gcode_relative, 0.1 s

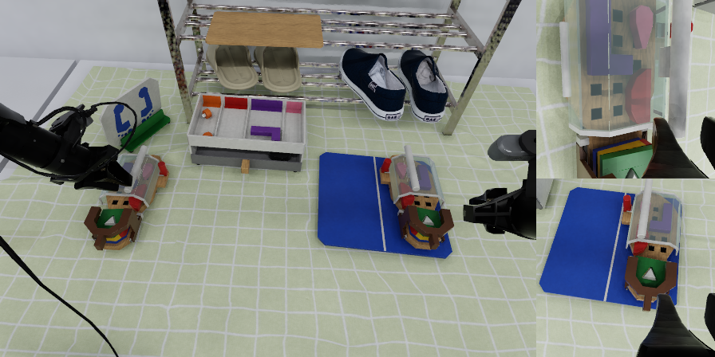R 269 -278 201, 65 5 -76, 8 -100 0, 25. L 365 295 90, 25 -50 -83, -1 -86 52, 27. Camera -20 18 579, 64 1 -77, 5 -100 2

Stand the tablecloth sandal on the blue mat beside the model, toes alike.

T1 G91 G1 X0.0 Y0.0 Z0.0 A0.0 B0.0 C0.0 S25.9
T2 G91 G1 X0.6 Y-0.7 Z-1.8 A0.0 B0.0 C0.0 S28.2
